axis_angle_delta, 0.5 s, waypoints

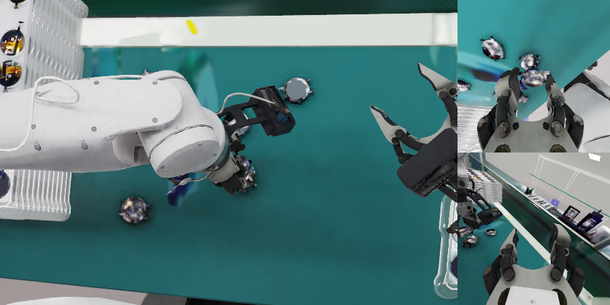R 378 -253 252, 73 68 1, 63 -68 36, 65. L 290 -34 92, -7 -12 -99, -83 -54 12, 46. Camera 199 -178 859, 15 20 -97, 8 -98 -19

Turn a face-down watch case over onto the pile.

right position: 0.0 0.0 0.0; rotation: 0.19 0.98 -0.03 0.1; gripper: 6.6
left position: -0.3 0.1 -1.6; rotation: 0.85 -0.50 -0.16 8.0; gripper: 0.2
